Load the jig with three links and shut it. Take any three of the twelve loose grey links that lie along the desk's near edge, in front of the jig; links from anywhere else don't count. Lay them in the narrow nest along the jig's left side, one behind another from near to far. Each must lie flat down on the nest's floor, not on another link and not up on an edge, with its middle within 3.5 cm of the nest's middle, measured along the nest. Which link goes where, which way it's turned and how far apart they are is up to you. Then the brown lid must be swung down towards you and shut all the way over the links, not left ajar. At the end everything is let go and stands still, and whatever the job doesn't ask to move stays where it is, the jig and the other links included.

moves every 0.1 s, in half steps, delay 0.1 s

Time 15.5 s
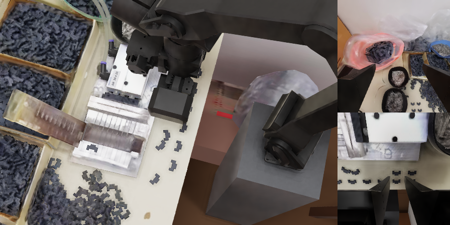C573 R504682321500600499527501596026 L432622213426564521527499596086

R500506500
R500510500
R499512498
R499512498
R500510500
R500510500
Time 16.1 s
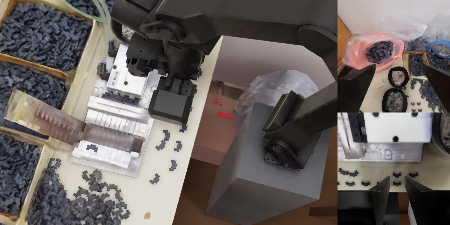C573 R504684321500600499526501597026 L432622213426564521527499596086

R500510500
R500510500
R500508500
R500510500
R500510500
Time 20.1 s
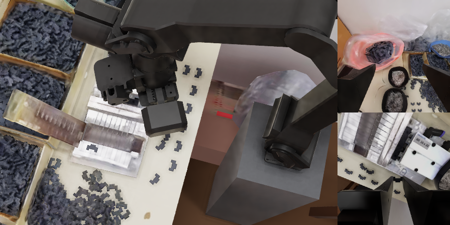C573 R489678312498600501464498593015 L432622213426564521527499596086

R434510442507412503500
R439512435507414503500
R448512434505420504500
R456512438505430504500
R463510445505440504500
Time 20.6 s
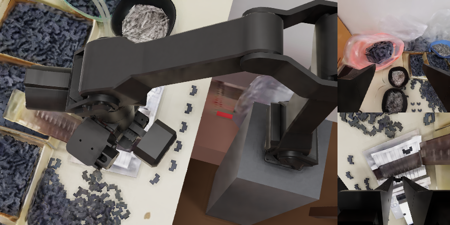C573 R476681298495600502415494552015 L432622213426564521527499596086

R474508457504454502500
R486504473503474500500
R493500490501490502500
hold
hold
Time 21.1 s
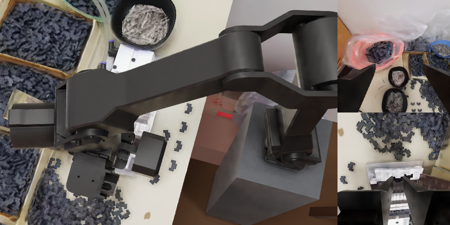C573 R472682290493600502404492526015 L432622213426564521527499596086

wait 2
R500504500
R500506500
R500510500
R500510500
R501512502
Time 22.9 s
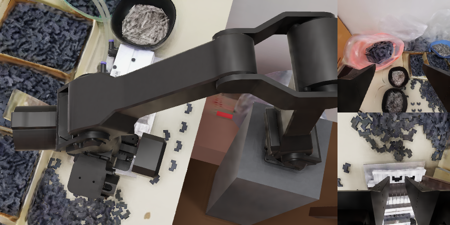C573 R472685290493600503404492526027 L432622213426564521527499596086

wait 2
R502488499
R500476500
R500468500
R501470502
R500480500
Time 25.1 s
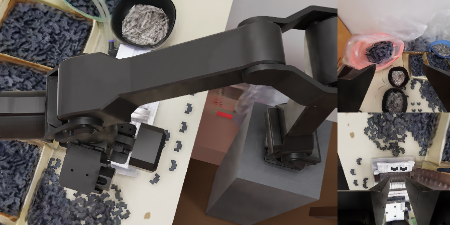C573 R472672291493600503405492529027 L432622213426564521527499596086

R537516579495566496500
R549518593493582497500
R563522598493594497500
R575524594493600497500
R583524586492602496500
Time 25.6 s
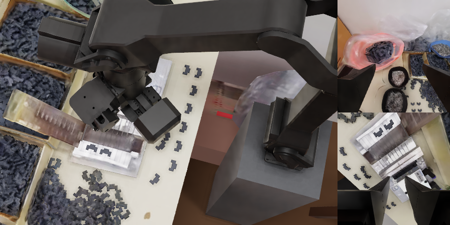C573 R486677315497600502450497587027 L432622213426564521527499596086

R586524572492598496500
R581522558495590496500
R571520540496576498500
R553514526496558498500
R532510514497536500500
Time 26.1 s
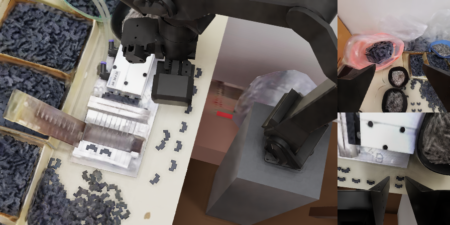C573 R503681328500600499516501599027 L432622213426564521527499596086

R513504505500514500500
R503502500
hold
hold
hold
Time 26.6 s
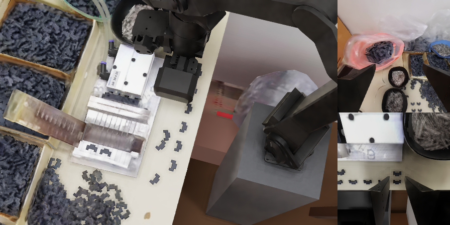C573 R506682329500600499526501597027 L432622213426564521527499596086

hold
R500506500
R502510499
R502512499
R501512502
R501510502
R500510500
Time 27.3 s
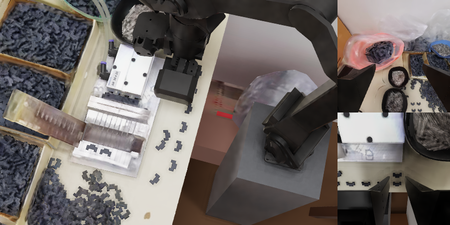C573 R506684329500600499526501596027 L432622213426564521527499596086

R500510500
R500510500
R502510499
R502510499
R502510499
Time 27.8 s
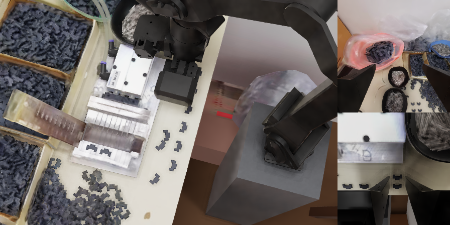C573 R506686329500600499526501596027 L432622213426564521527499596086

R500510500
R501510502
R500508500
R502504499
hold
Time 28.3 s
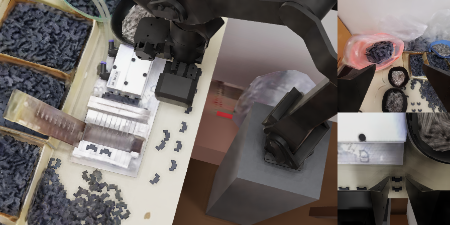C573 R506688330500600499526501596027 L432622213426564521527499596086

hold
hold
R500502500502500499485
R500500500500500500485
hold
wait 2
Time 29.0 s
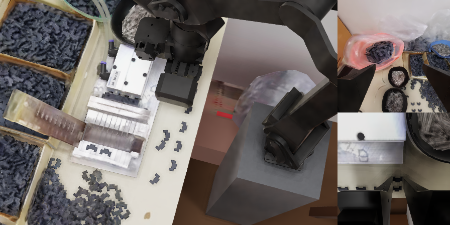C573 R506688330500600499526501596015 L432622213426564521527499596086

hold
R500488500500500500507
R500476500
R498470501
R498470501
R498480501
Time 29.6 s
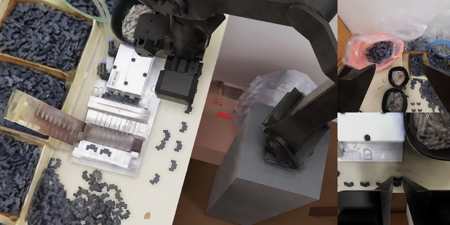C573 R506683330500600499526501597015 L432622213426564521527499596086

R498478501
R500474500
R498468501
R498468501
R498478501
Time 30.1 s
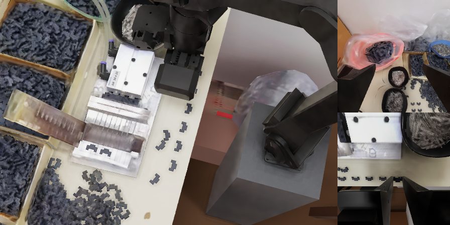C573 R506677330500600499526501597015 L432622213426564521527499596086

R500492500
hold
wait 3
R493500497500492500500
R476502487503472500500
R455504471503446500500
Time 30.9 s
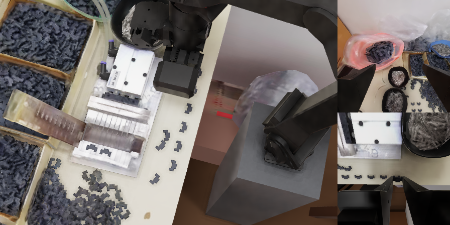C573 R504676328500600499519501598015 L432622213426564521527499596086

R436508452506424501500
R426508435507408503500
R423510417507396503500
R427510405507390503500
R436512396507392503500
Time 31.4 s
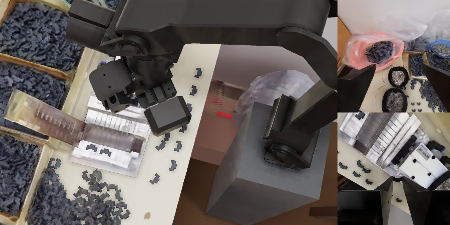C573 R486679310497600503442496581015 L432622213426564521527499596086

R447510395507400503500
R462510402505414504500
R476508421504434502500
R488506452503458500500
R494502482501484502500
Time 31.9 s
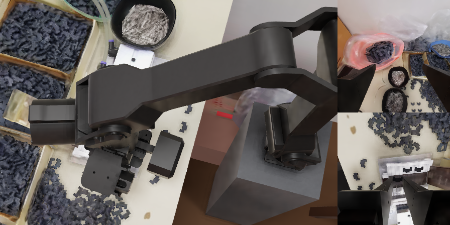C573 R478681290493600502405492530015 L432622213426564521527499596086

hold
hold
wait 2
R500504500
R500508500
R500508500
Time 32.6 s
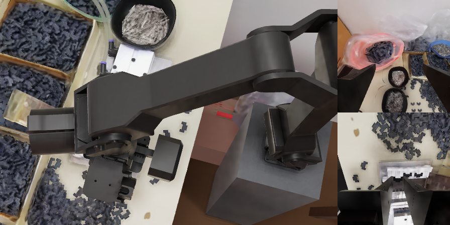C573 R478681288492600502404492526015 L432622213426564521527499596086

R500510500
R500510500
R500510500
R500510500
R500510500
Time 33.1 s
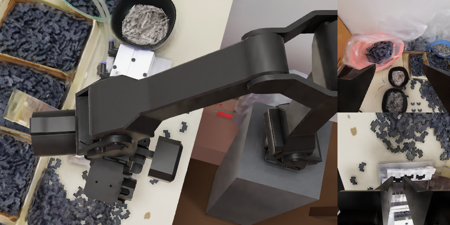C573 R478683288492600502404492526015 L432622213426564521527499596086

R500506500
hold
hold
hold
hold
R500500500502500499514
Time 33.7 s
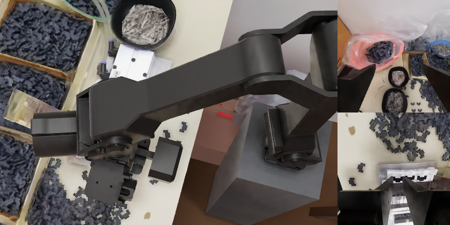C573 R478685288492600502404492526015 L432622213426564521527499596086

R501500502502500499512
R500500500500500500506
hold
hold
hold
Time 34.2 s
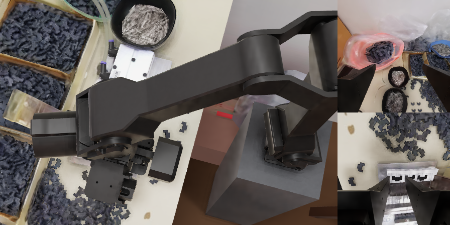C573 R478685289492600503404492526028 L432622213426564521527499596086

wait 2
R501488502
R501476502
R497480500
R500494500
hold
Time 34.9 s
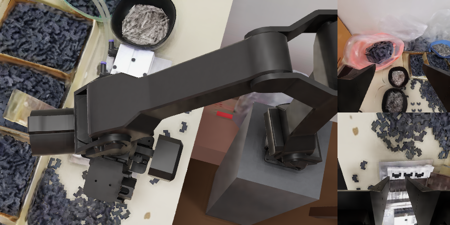C573 R478682289493600503404492526028 L432622213426564521527499596086

hold
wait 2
R500488500500500500525
R497476500500500500525
R497478500500500500513
R500490500
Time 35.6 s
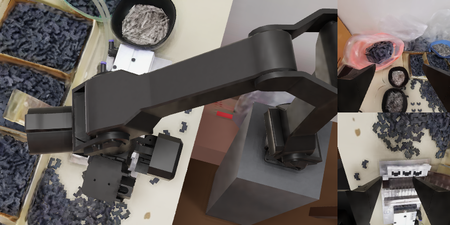C573 R478679289493600503404492526054 L432622213426564521527499596086

hold
hold
hold
R494496502
R476484505500500503500
R453468509501502504500
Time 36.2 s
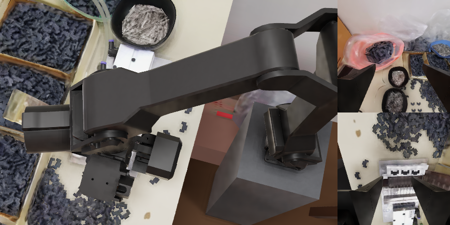C573 R476678289492600503404492526052 L432622213426564521527499596086

R434454518502500506500
R423446523500500507500
R418440527501500509500
R419440531501500509500
R424442535503500508500
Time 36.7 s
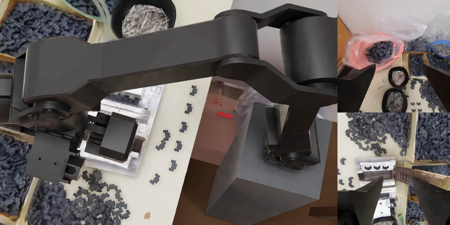C573 R459666294486599504405486526052 L432622213426564521527499596086

R432448536502500506500
R443456531502500506500
R459468525
R477480516502500503500
R492494506
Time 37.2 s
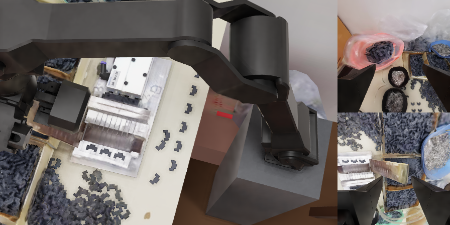C573 R444655302481598505405481526052 L432622213426564521527499596086

hold
hold
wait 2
R498510504
R495522503
R495530503
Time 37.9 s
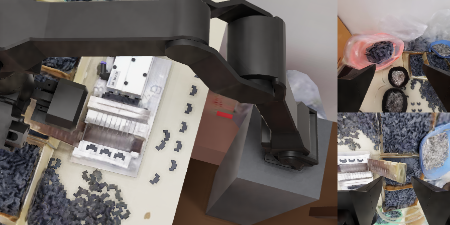C573 R444656302481598506406480526052 L432622213426564521527499596086

R496532501
R494532502
R493530500
R496524501
R498520501
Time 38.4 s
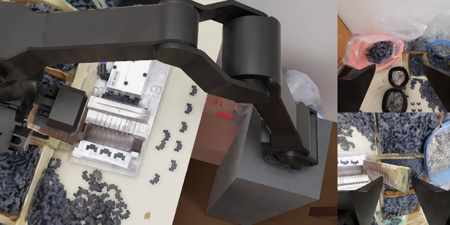C573 R442663302481598506406480526052 L432622213426564521527499596086

R498514501
R500510500
R504504499
R508500497
R515490497501498502500
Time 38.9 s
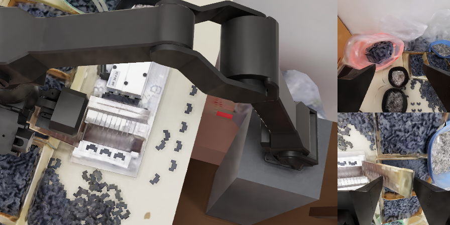C573 R443665303481598506405480526052 L432622213426564521527499596086

R518484494502498506500
R515488497
R515490497502500506500
R518488494502500506500
R524486493501500509500
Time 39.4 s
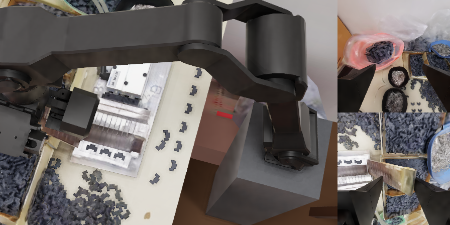C573 R447662301477597507406476525052 L432622213426564521527499596086

R525486494501502509500
R525488494501502509500
R526488491503500508500
R526488491501500509500
R526490491501500509500
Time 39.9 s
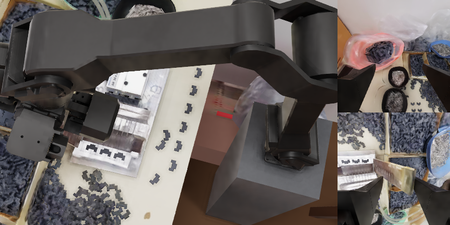C573 R453658300469595509408468524052 L432622213426564521527499596086

R527492493501500509500
R527492493504500509500
R529496492503500508500
R529498492501500509500
R527498493501500509500
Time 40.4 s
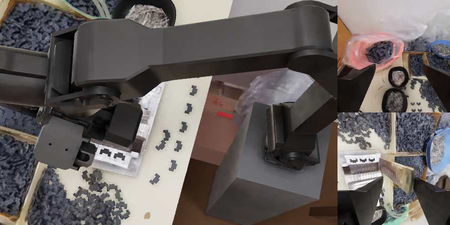C573 R459656298462592511411460523052 L432622213426564521527499596086

R527498493501500509500
R529498492503500508500
R530502491503500508500
R518502494
R517502496502500506500
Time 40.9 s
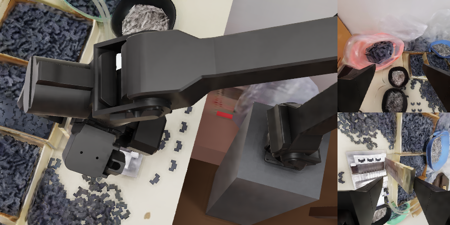C573 R467656296455589512414453522052 L432622213426564521527499596086

R523502494501502509500
R529506492501502509500
R527508493501500509500
R515504497
R517506496501500504500
